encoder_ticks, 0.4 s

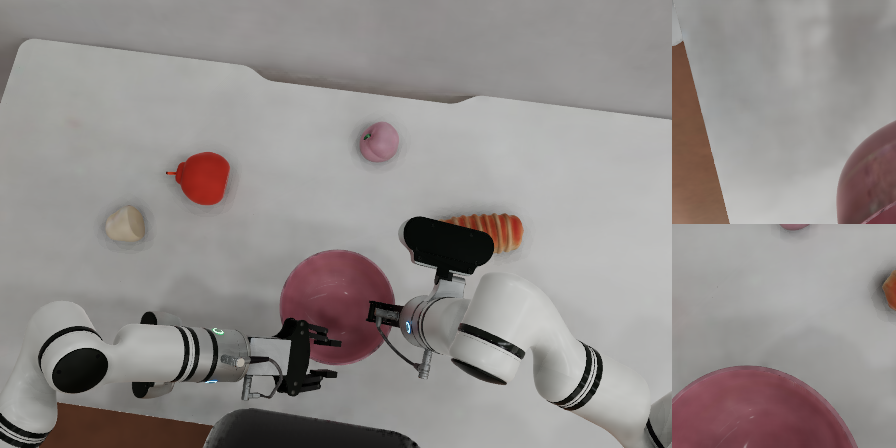R joints 44 102 -122 -112 45 94 77, 290 -56 163, 20 22 -95, 0 -97 -23, 4. L joints 2 -108 110 121 -59 -74 -116, 222 19 181, 17 -71 -68, 97 2 22, 32. Camera 105 -11 1062, 31 5 -95, 15 -99 0
2554,3211,654,773,2556,3123,2926,4,2071,821,3297,3425,1378,1204,724,32

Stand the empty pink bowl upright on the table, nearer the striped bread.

2410,3093,677,714,2592,3057,2821,0,1973,948,3173,3463,1267,1107,646,32
